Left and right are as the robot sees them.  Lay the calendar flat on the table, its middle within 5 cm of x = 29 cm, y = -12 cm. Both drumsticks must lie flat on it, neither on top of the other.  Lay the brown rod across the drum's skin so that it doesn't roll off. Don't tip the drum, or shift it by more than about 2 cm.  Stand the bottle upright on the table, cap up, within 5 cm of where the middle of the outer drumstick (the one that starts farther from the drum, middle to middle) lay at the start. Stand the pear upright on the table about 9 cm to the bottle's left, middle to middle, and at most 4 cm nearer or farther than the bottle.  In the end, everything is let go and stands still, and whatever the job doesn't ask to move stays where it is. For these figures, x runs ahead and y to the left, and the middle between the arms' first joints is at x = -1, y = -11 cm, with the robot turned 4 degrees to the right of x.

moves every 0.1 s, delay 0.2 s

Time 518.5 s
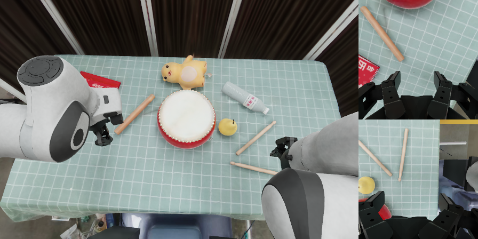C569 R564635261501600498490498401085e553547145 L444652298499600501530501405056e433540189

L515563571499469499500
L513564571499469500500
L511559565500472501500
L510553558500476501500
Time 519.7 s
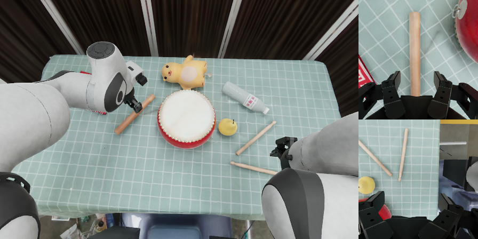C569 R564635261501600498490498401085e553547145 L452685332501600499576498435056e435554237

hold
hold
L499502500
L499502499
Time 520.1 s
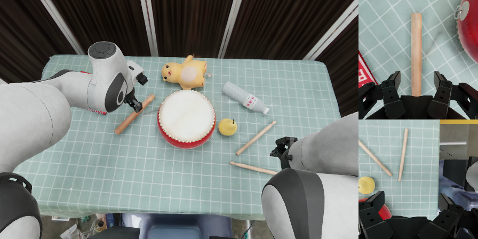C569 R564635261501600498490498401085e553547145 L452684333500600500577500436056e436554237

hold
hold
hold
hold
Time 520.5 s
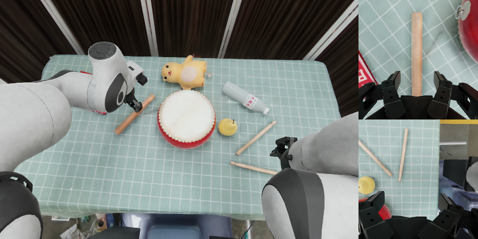C569 R564635261501600498490498401085e553547145 L452685333500600500577500436056e436555238

hold
L499516499
L499532499
L498544499
L498549499
L499543500
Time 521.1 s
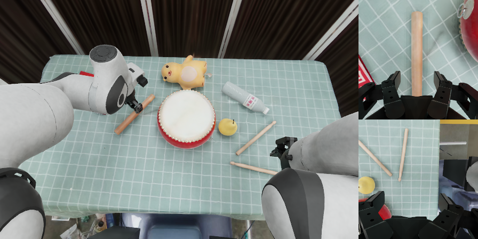C569 R564635261501600498490498401085e553547145 L452689333500600500577500436056e436556239

L500535501
L501524503
L501517505
L501509506
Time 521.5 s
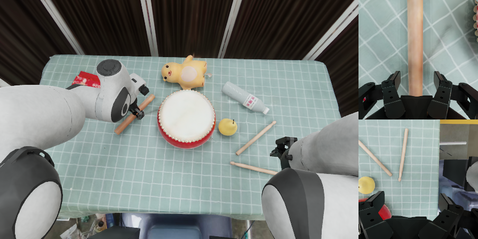C569 R564635261501600498490498401085e553547145 L451702331500600500576500435056e436561246

L500504506
L500500507
L500499506
L500499506
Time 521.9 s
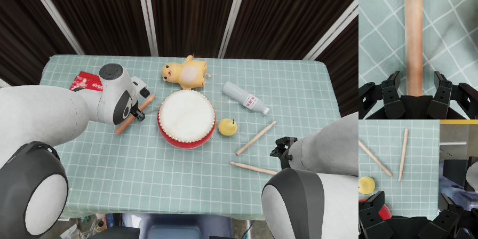C569 R564635261501600498490498401085e553547145 L451705331500600500576500435056e436563248

L500500505
L500500504
L500501503
hold
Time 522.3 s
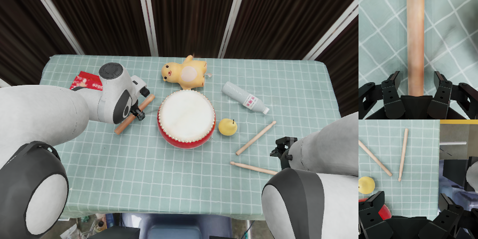C569 R564635261501600498490498401085e553547145 L451705332500600500576500436056e437563248

hold
hold
hold
L500499498
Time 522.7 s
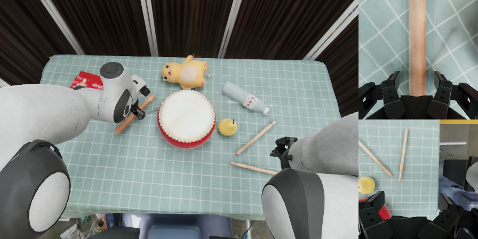C569 R564635261501600498490498401085e553547145 L452706333500600501577500436056e437564249

L500499498
L500499498
hold
hold
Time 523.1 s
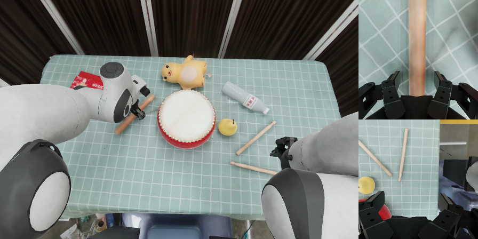C569 R564635261501600498490498401085e553547145 L451706333500600500577500436056e437564249

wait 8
L500498500500500500460
L500498500500500500460
L500498500500500500460
L500499500500500500460
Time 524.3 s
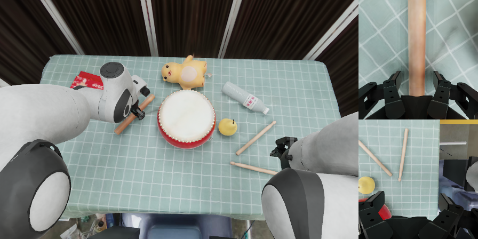C569 R564635261501600498490498401085e553547145 L451706333500600500577500436048e437564249

L500499499500500500467
L500500499500500500474
L500500499500500500474
L500500499500500500474
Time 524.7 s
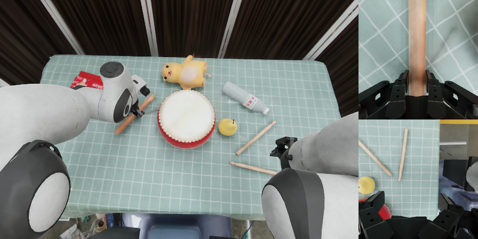C569 R564635261501600498490498401085e553547145 L451705333500600500577500436026e437564248

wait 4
L502482499
L504465499
L513446498
L521433497
L530428494
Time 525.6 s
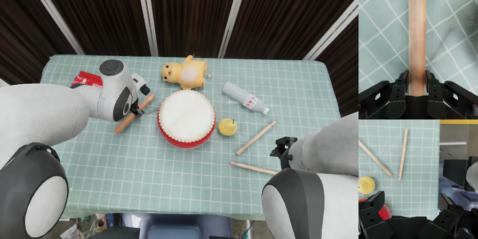C569 R564635261501600498490498401085e553547145 L452701333499600499577500436026e437562246

L536428492
L540432489500501498490
L543437489
L547443489
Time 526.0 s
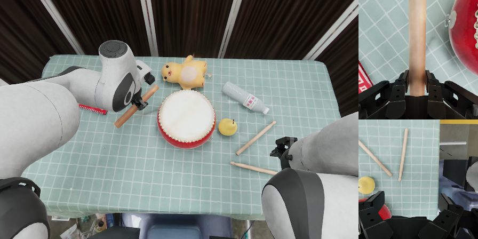C569 R564635261501600498490498401085e553547145 L459680332498600500576502435026e438554236

L552447489499500497490
L561459488499500497490
L567469487499500496490
L573485485499500496490
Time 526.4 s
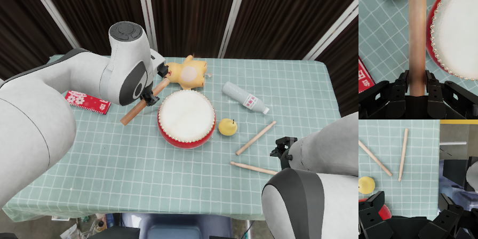C569 R564635261501600498490498401085e553547145 L472663328497600500575503434026e440548226

L575496484499499496490
L572512486499499497490
L567524489498500497490
L551533496498500497490
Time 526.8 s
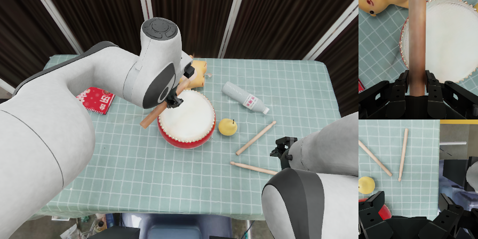C569 R564635261501600498490498401085e553547145 L492656322498600501575503434026e444547223

L536539504
L521536511
L512530514
L509523514
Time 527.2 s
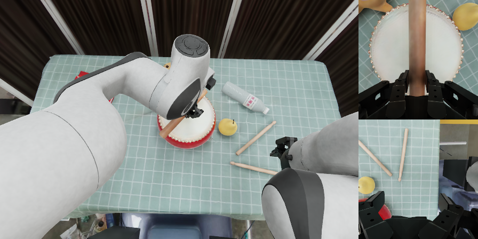C569 R564635261501600498490498401085e553547145 L506664316498600499575501434026e448550226

L508518513
L507512513
L507508512
L506505512
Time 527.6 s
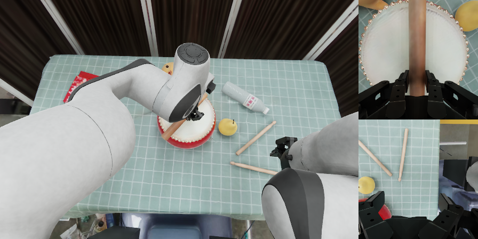C569 R564635261501600498490498401085e553547145 L506670316498600498575500434026e450552229

L506504512
L505504510
L503504508
L502503504
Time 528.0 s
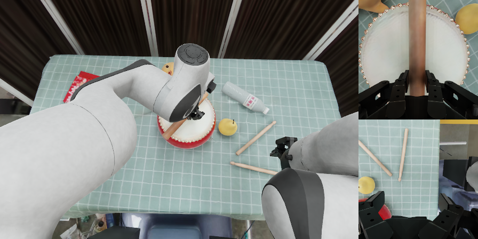C569 R564635261501600498490498401085e553547145 L507671318499600499575500434026e450552230

L501502502
hold
hold
hold
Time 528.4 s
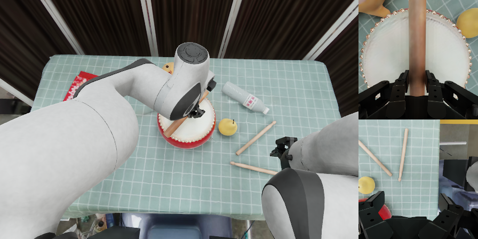C569 R564635261501600498490498401085e553547145 L508671320500600500576500435026e450553232

hold
L501500499500501500540
L500500499500501500540
L492482502500500500540
L484464505500500500540
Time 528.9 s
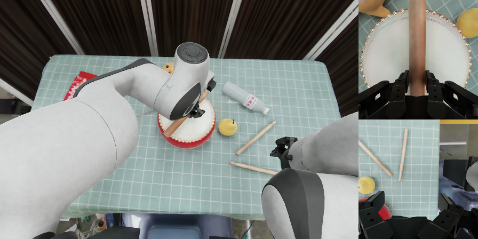C569 R564635261501600498490498401085e553547145 L508672320500600500576500434030e450553232

L459458515500500500540
L437456520499500501532
L420471524498499500523
L412487525498498500513
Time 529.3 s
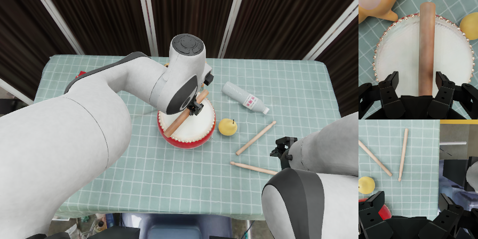C569 R564635261501600498490498401085e553547145 L503666324500600501576501435067e448552231

L414505525497498499500
L419516523497499499500
L425524523497499498500
L430528527498499497500
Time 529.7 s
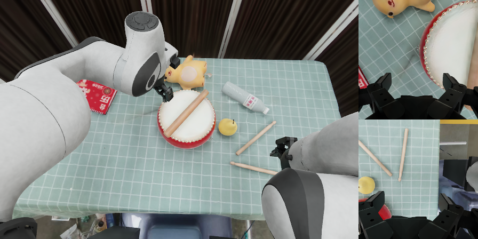C569 R564635261501600498490498401085e553547145 L476662335498600502577503436085e442551231

L431530530498499497500
L431531533499499497500
L431531535499499497500
L430532536500499497500
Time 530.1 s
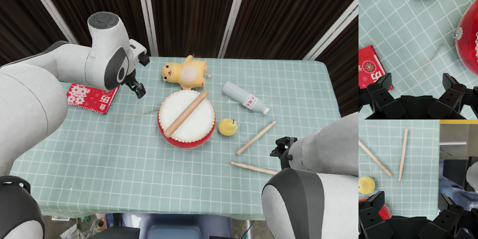C569 R564635261501600498490498401085e553547145 L451671343497600500578502437084e436555238

L430532537500499497500
L430532537500499497500
L430533538500499497500
L430533539500499497500
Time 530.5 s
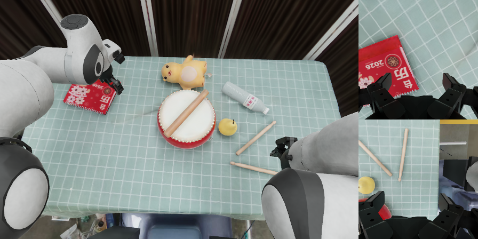C569 R564635261501600498490498401085e553547145 L428682353497600500579502439084e430563248

L440529535500499497500
L450524532
L473513522
L491503514
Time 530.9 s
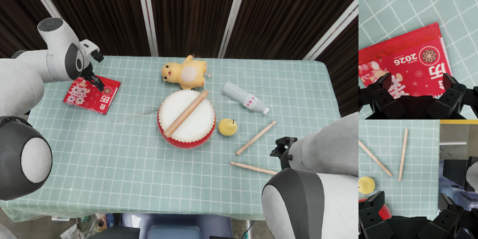C569 R564635261501600498490498401085e553547145 L405692362498600500580502440084e422574257

L504496508
L508492504
L509491501
L508492500
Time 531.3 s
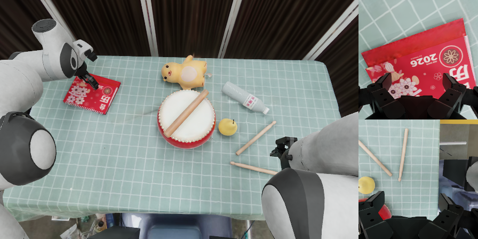C569 R564635261501600498490498401085e553547145 L399697366498600501580502440084e419581261

L505493499
L502495498
L499497498
L499498497
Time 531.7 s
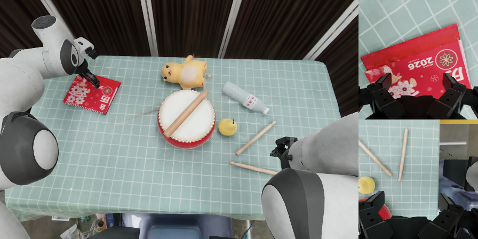C569 R564635261501600498490498401085e553547145 L401695367500600500580500440084e420581261

L499499497
L499499498
L500499498
L501499498
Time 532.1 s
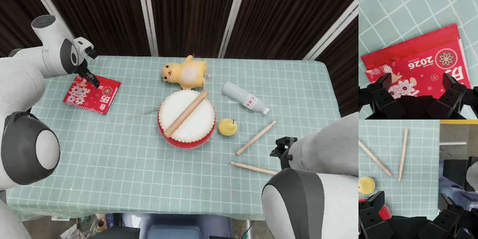C569 R564635261501600498490498401085e553547145 L401695367500600499580499440084e420581261

L501499498
L501499498
L501499498
L501499498
L501500498
L501500498
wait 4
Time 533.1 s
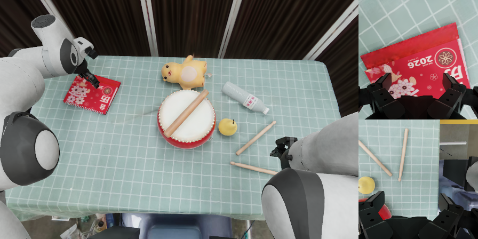C569 R564635261501600498490498401085e553547145 L401694366500600499580499440084e420581261

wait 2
L499512501
L499524502
L499531503
L498536505
L498534507
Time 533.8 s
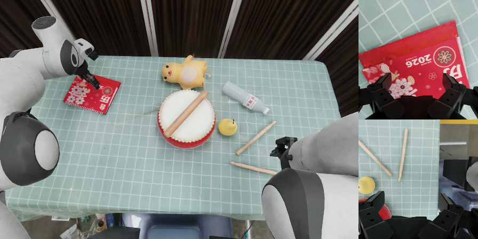C569 R564635261501600498490498401085e553547145 L401696365500600498580498440084e420581261

L498530509
L498525510
L498523511
L500517498503499500500
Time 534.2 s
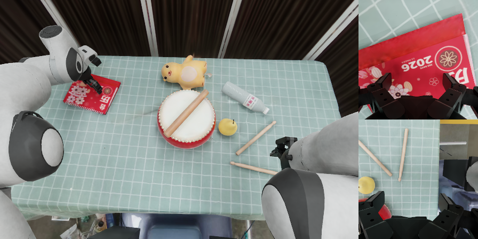C569 R564635261501600498490498401085e553547145 L401704364500600497580498440084e420584263

L503513484503498500500
L506509470502497500500
L508508456501497500500
L512508441499496500500
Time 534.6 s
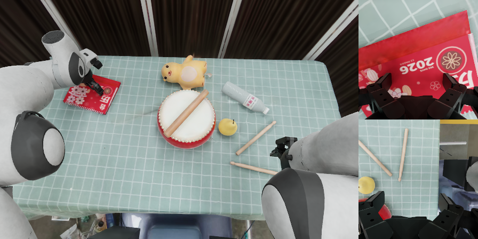C569 R564635261501600498490498401085e553547145 L401707363500600500580500440084e420584262

L515508433499496500500
L519508426498495500500
L522508423498494501500
L525508422498494501500
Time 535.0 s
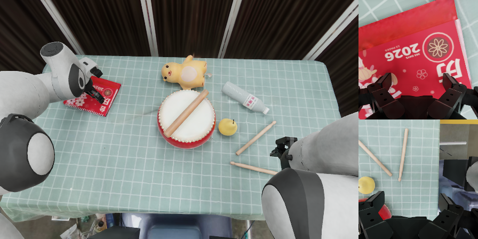C569 R564635261501600498490498401085e553547145 L403707352501600501581500442085e421575257

L528508422498494501500
L531507424498494500500
L533507426499494500500
L535507429499494500500
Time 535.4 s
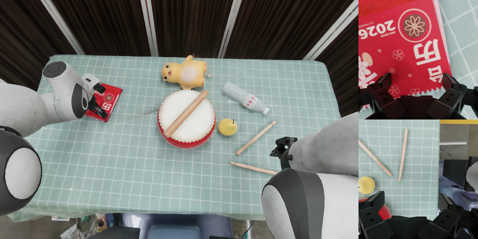C569 R564635261501600498490498401085e553547145 L409707333500600501583500445085e424565249

L537507431499494500500
L540507434498494500500
L542506437498494500500
L545506440499494500500
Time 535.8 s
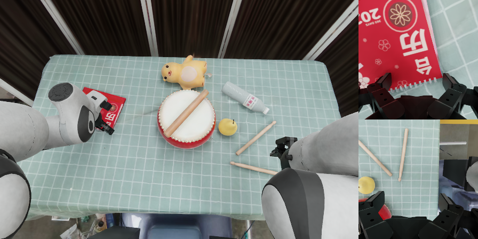C569 R564635261501600498490498401085e553547145 L419707314500600501585500448085e428557241

L547506443499494500500
L550506446499494500500
L552506448499494500500
L554506451499494501500
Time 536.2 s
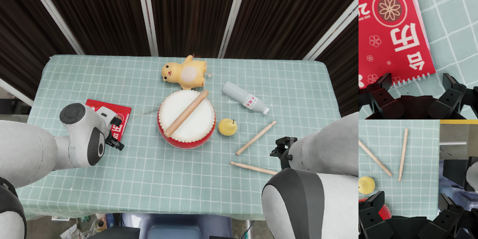C569 R564635261501600498490498401085e553547145 L430707298501600501587500452085e433552234

L556506454499494501500
L557506457499494500500
L558505460499495500500
L560505464499496500500
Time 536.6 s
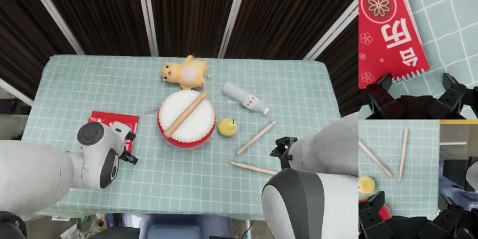C569 R564635261501600498490498401085e553547145 L445707284500600501590500456085e439549228

L563505466500497500500
L565504470
L567504472
L565504476
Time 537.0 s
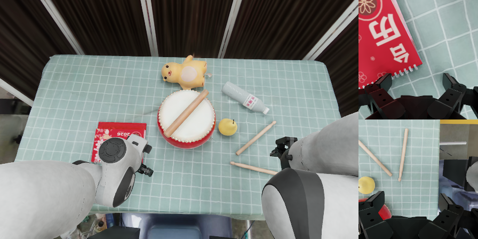C569 R564635261501600498490498401085e553547145 L461708272500600500591500458085e445548223

L563504479
L545489488
L529473496
L516459505
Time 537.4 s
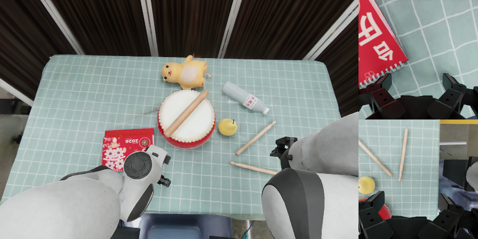C569 R564635261501600498490498401085e553547145 L477707263500600500591500458084e450547218

L509448510
L506457511
L505470508
L504484505
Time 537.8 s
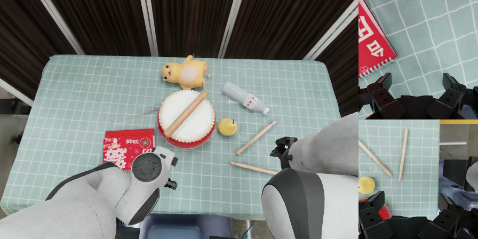C569 R564635261501600498490498401085e553547145 L482699262500600499591500459084e447544211

L503494504
L504498506
L505498508
L505498508
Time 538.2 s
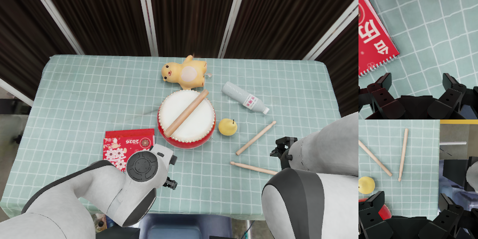C569 R564635261501600498490498401085e553547145 L481694261501600499591499459084e441542205

L505498508
L504499506
L502500504
L501501502
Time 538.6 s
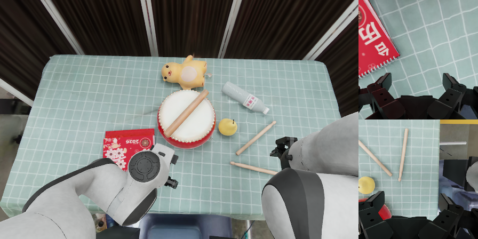C569 R564635261501600498490498401085e553547145 L482693262501600500591500459084e441542205

L500502501
L499503500
L499502500
hold
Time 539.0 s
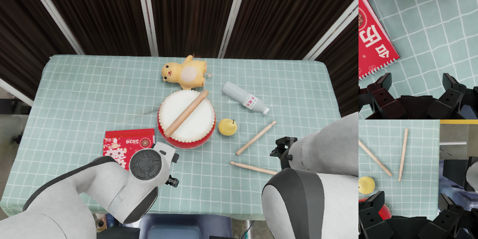C569 R564635261501600498490498401085e553547145 L483693263500600500591500459084e441542205

hold
hold
hold
L489500511500499500500
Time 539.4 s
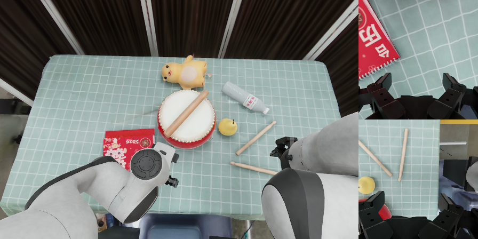C569 R564635261501600498490498401085e553547145 L483694263500600500591500459084e441542206

L478500522500497500500
L463500537500496500500
L451500548500496500500
L444501554499496500500
L443501556499495500500
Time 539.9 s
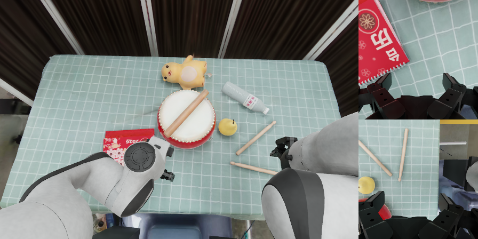C569 R564635261501600498490498401085e553547145 L477693269500600501593500464084e441542208

L445502555499495500500
L448503553499495499500
L455504546498496499500
L461505539498497499500
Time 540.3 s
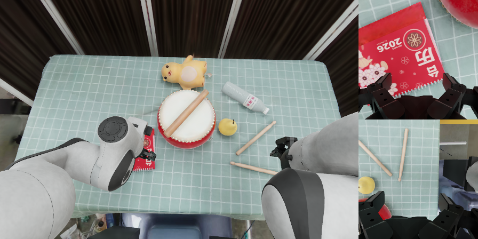C569 R564635261501600498490498401085e553547145 L459693286499600501595501470084e440543214

L477505525
L490504513
L499503504
L503502500
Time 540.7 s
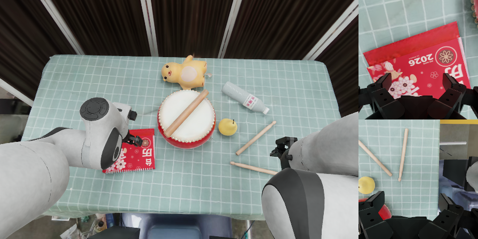C569 R564635261501600498490498401085e553547145 L448693297498600501597502474084e440546220

L503501499
L504500499
L503500499
L503500499
